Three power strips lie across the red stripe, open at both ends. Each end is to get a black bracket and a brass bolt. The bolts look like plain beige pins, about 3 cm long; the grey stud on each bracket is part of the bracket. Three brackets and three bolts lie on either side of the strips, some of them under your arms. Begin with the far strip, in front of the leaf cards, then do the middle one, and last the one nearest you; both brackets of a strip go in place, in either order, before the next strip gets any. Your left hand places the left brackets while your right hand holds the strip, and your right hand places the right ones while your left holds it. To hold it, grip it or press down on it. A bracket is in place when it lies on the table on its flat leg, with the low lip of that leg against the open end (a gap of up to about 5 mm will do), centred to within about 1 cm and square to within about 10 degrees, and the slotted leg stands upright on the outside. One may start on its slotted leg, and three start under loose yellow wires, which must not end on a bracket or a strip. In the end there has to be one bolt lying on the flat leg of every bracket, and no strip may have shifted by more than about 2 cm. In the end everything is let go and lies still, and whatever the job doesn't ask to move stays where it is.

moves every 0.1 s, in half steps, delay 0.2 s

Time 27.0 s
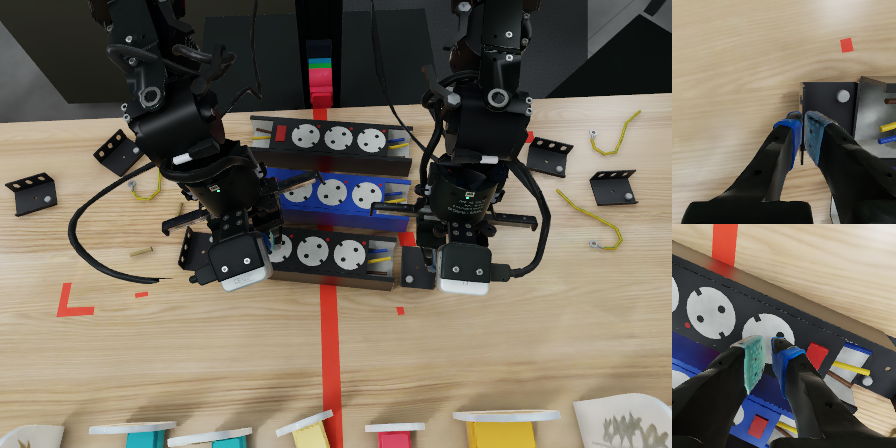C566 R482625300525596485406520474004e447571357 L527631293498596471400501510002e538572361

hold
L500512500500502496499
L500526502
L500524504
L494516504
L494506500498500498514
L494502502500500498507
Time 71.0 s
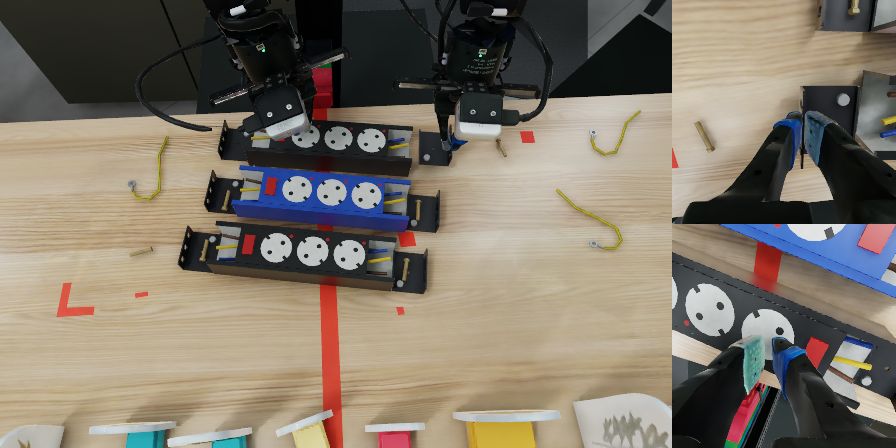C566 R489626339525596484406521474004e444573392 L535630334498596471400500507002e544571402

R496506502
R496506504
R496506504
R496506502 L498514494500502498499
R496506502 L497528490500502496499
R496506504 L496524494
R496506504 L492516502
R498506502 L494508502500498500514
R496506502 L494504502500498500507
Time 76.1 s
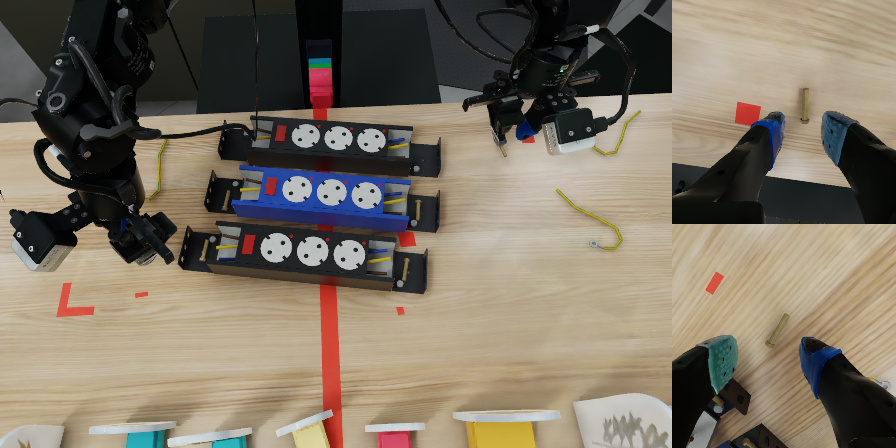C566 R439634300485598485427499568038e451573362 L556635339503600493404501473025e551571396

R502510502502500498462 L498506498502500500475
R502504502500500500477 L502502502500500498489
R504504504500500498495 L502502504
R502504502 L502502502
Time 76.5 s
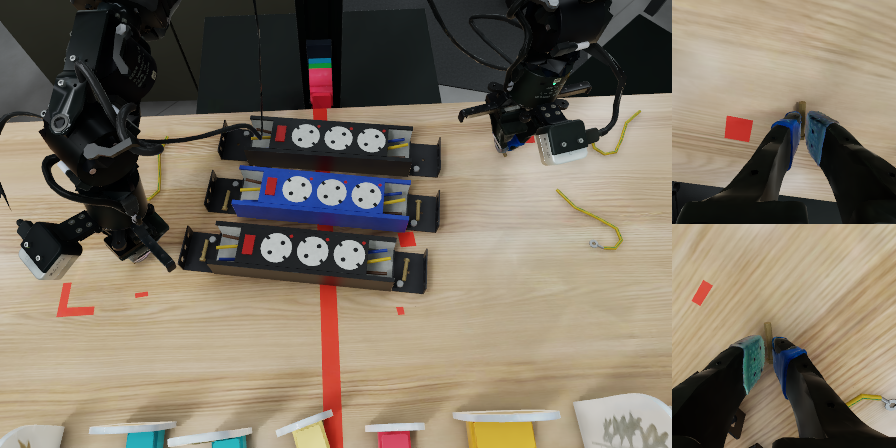C566 R439636299485598485427499568004e451573361 L556637338502600493404500473004e550571395

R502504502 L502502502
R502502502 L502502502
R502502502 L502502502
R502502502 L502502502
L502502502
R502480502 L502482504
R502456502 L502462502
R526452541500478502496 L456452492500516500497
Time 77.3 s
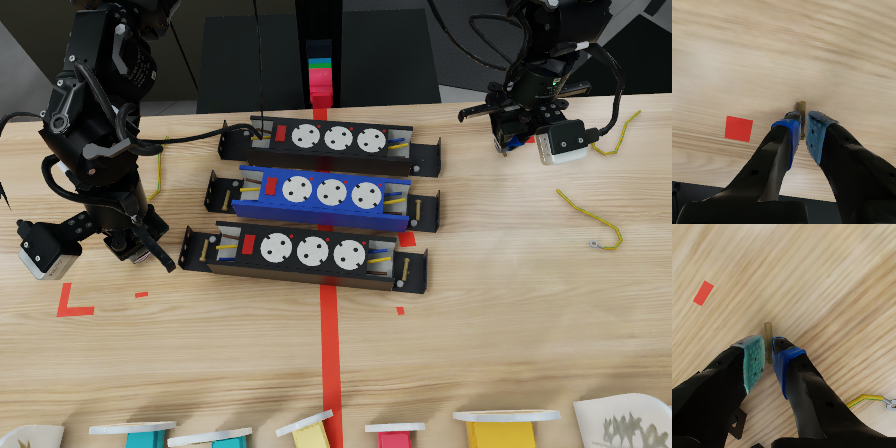C566 R441634300488598486427500568004e451574365 L555635339503600494404501474004e550571396

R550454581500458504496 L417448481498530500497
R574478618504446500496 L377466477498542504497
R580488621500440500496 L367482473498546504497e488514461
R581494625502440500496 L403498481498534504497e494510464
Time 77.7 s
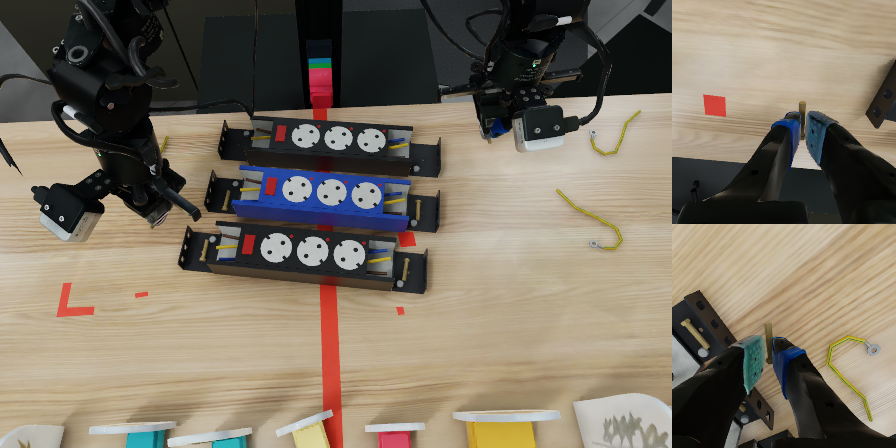C566 R452628317492598484410500544004e449574380 L539628337502600494400502495004e549572394

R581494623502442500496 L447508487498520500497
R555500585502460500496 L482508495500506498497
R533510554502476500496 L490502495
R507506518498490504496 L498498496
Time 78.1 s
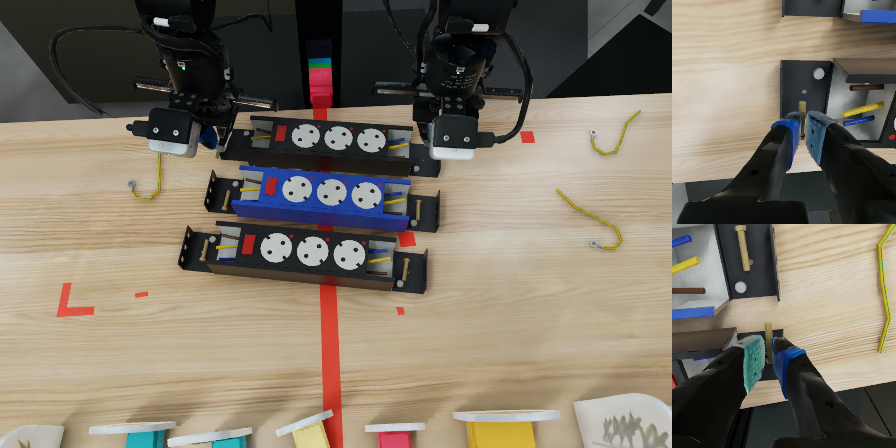C566 R466628339499599484401501511004e448572396 L528629335501600493400501508004e548573390

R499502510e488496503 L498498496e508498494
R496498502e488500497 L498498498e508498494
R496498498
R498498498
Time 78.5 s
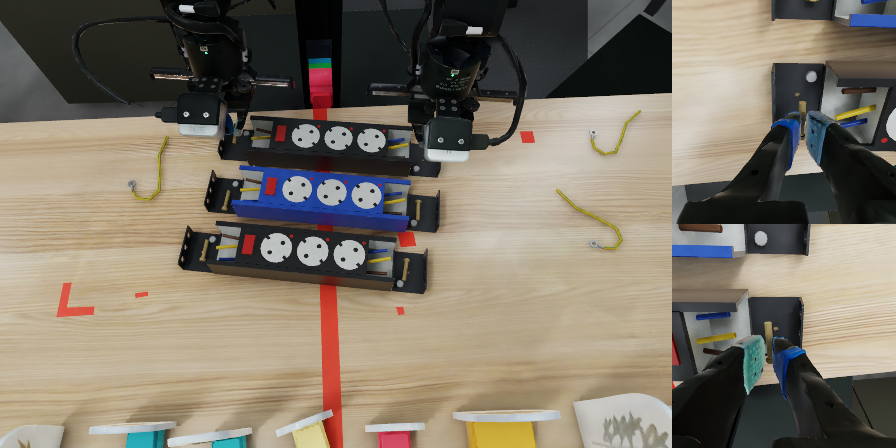C566 R466629340498599484400499508004e447571399 L528629335501600493400502508004e548573390

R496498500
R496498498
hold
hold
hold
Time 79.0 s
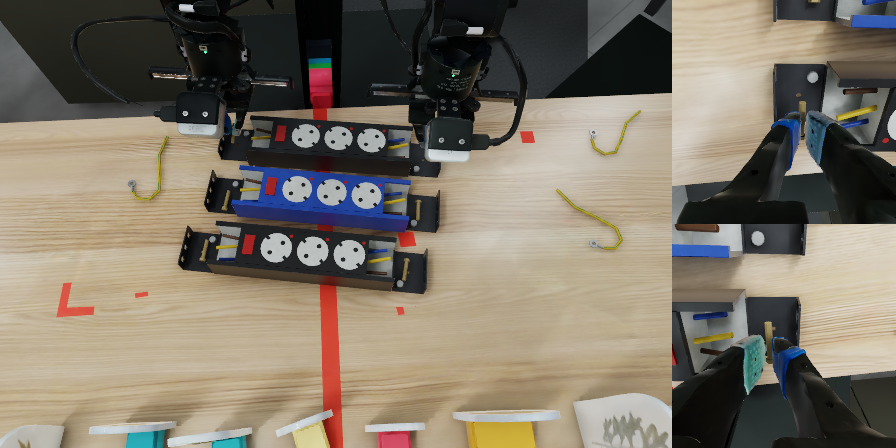C566 R466629340498599484400499508004e447571399 L528629335501600493400501508004e548573389

R506506498 L496512498500502500497
R512512497 L492526498
R510520499 L494534502
R504526500 L496534504
R502526502 L500522502502502500514
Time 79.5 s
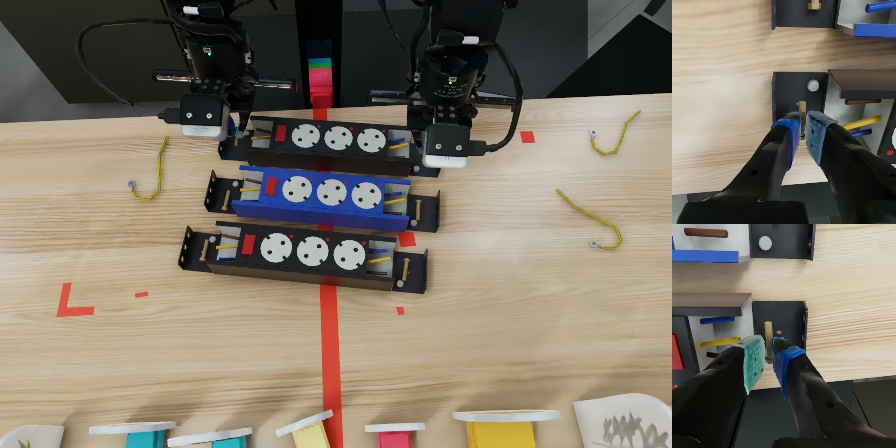C566 R468630339498598482400500508004e447571399 L528633334501600492400502508004e548573389

R502524502 L500508502502502500505
R502516502502500498514e490502491
R502508500502500498505e488502491 Le512496497
Le512496497
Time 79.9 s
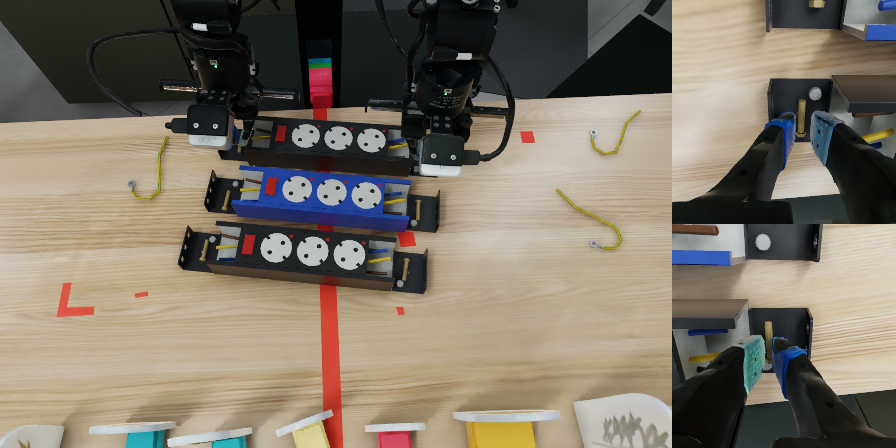C566 R468634340499599483400500508009e447572398 L527635334501600493400502509007e547574388

hold
hold
hold
R496478502 L504480502
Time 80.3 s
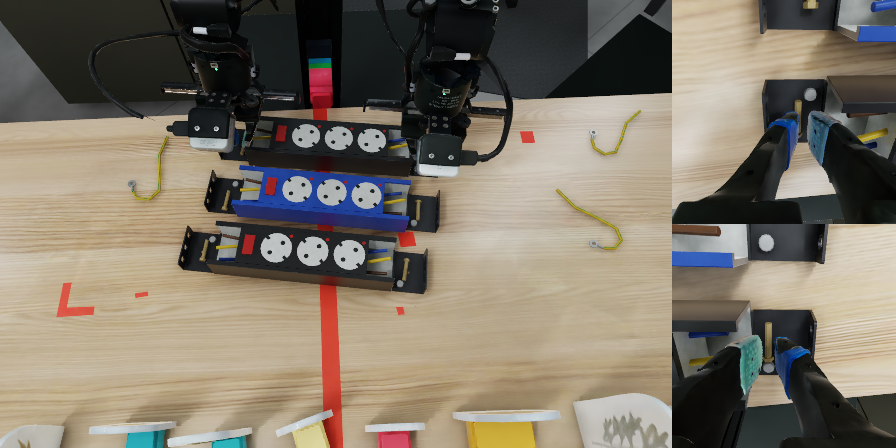C566 R468635339499599483400500508007e446572397 L527635334501600493400501509007e548573388

R494456502 L504460500
R448432493488496501522 L546436499486496503521
R404422493478492503522 L588422499474494503521
R373422485464490506531 L618420508454488497532
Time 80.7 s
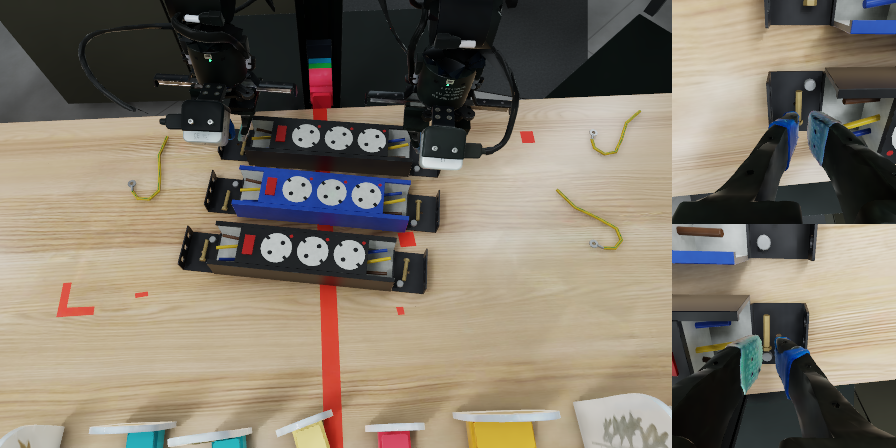C566 R465627339500598481400501507017e442569400 L529628334498600491400498508017e552570393

R373424477452486503521 L609422514440484503523e555400627
R401444487464488504511 L585446527456488500512e528414602
R430464496478492505500 L559464519472492496500
R470484498490496501500 L522482509488496501500
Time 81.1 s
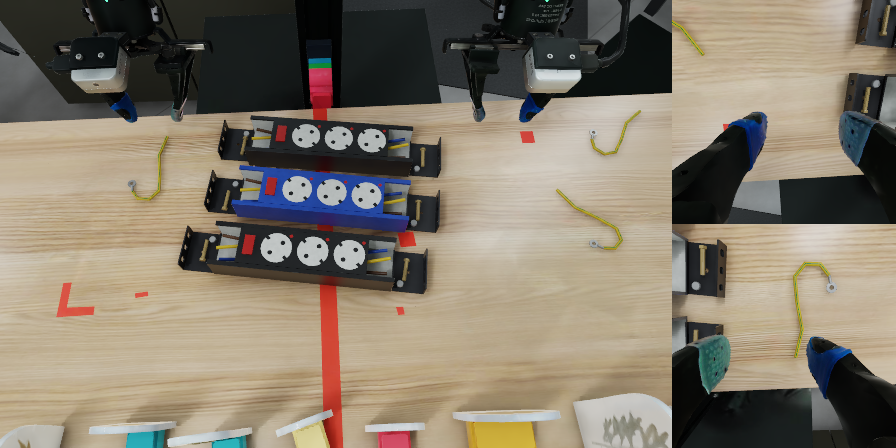C566 R440614335500589455400499499048e430559410 L553614336502590457400502498049e562558409

R486494503 L508494506
L496496500
hold
hold
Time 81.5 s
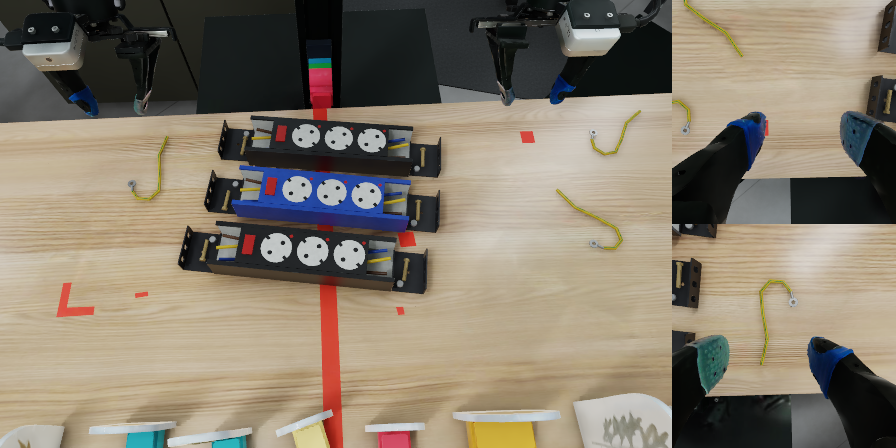C566 R437612335500587451400499497049e428554413 L555612337503588452400501496049e562553415

hold
hold
hold
hold
hold
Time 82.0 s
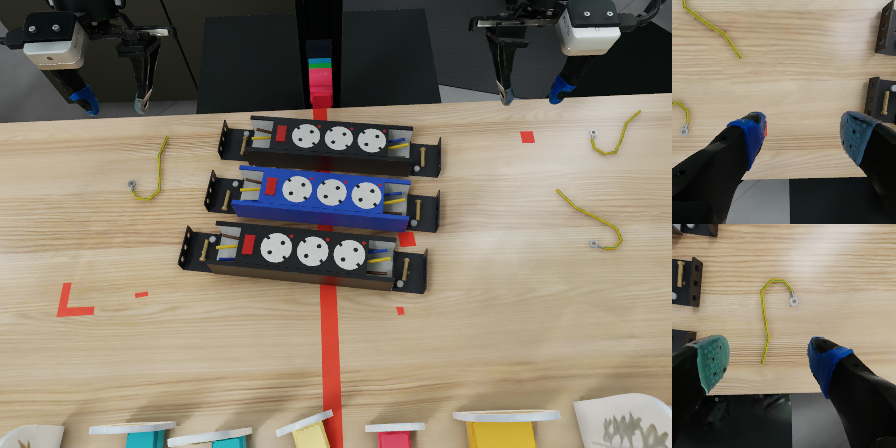C566 R437612335500587451400499497049e428554413 L555612337502587452400501496049e562553415

hold
hold
hold
hold
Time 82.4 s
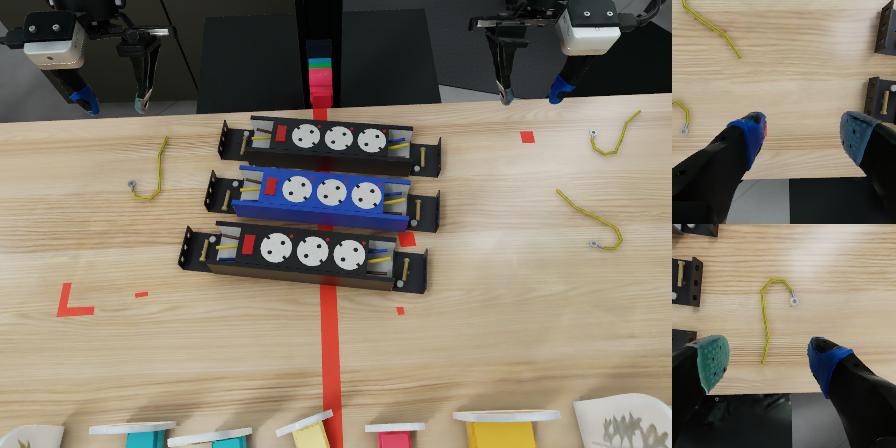C566 R437612335500587451400499497049e428554413 L555612337502587452400501496049e562553415

hold
hold
hold
hold
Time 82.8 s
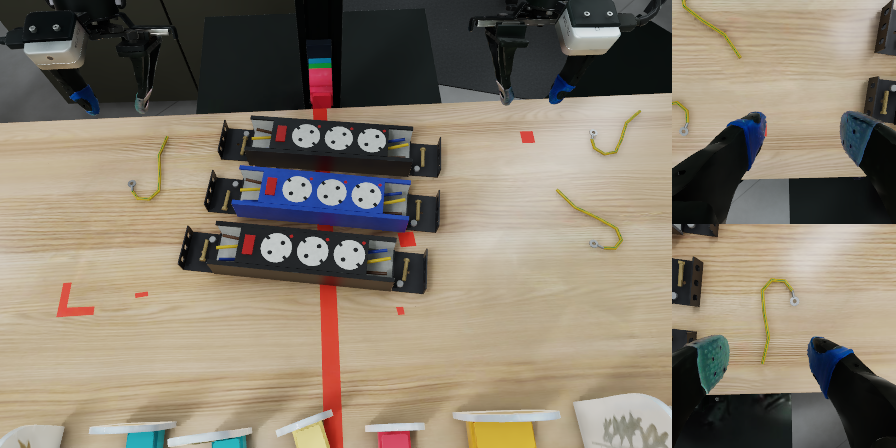C566 R437612335500587451400499497049e428554413 L555612337502587452400501496049e562553415

hold
hold
hold
hold
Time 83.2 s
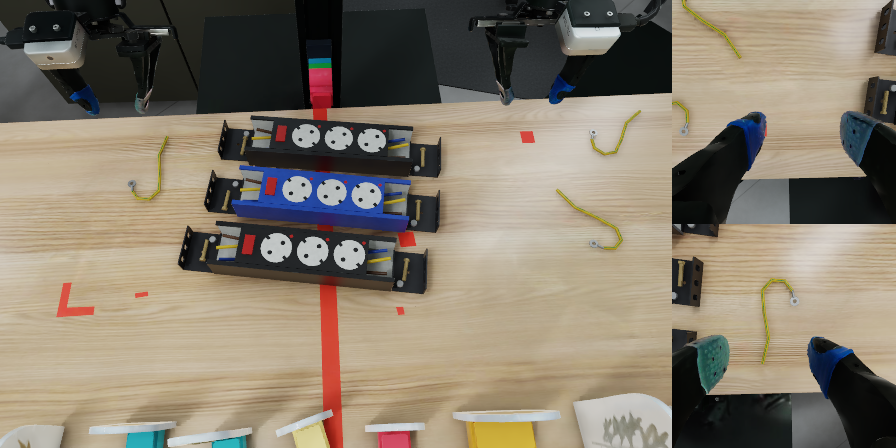C566 R437612335500587451400499497049e428554413 L555612337502587452400501496049e562553415

done
